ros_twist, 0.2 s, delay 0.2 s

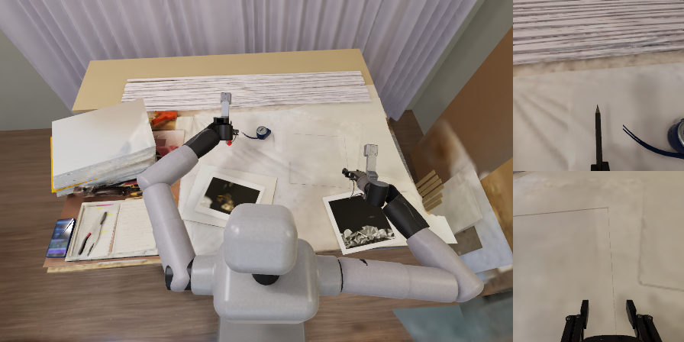R 462 -371 71, 72 2 -69, -9 -99 -12, 47. L 666 155 66, 56 0 -83, 0 -100 0, 6. Camera -149 19 1083, 52 1 -86, 1 -100 -1

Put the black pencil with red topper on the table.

right_twist: {linear: {x: 0.000, y: 0.000, z: 0.000}, angular: {x: 0.00, y: 0.00, z: 0.00}}
right_gripper: {position: 0.047}
left_twist: {linear: {x: 0.007, y: 0.003, z: -0.040}, angular: {x: 0.00, y: 0.00, z: 0.00}}
left_gripper: {position: 0.000}
